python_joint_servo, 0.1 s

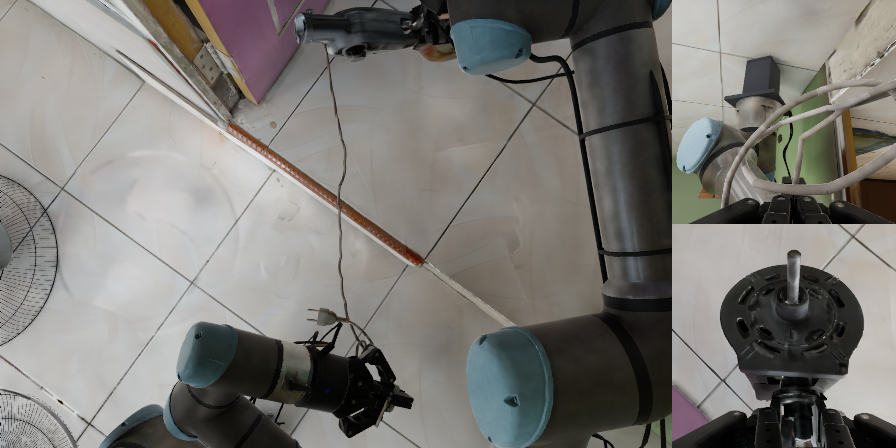R joints 100 -42 37 -91 -92 274, 800 -34 405, 12 -2 -99, -99 -11 -12, 28. L joints 50 -106 146 -165 -147 50, 207 13 433, -30 -85 -44, 94 -33 0, 4. Camera 412 106 1130, 8 1 -100, 1 -100 -1
right.servo_j([1.753, -0.731, 0.642, -1.595, -1.612, 4.780])
right.gripper.move(0.028)
left.servo_j([0.869, -1.851, 2.551, -2.886, -2.567, 0.870])
left.gripper.move(0.004)

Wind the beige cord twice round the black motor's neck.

right.servo_j([1.751, -0.731, 0.642, -1.594, -1.611, 4.779])
right.gripper.move(0.000)
left.servo_j([0.868, -1.849, 2.556, -2.894, -2.568, 0.869])
left.gripper.move(0.000)
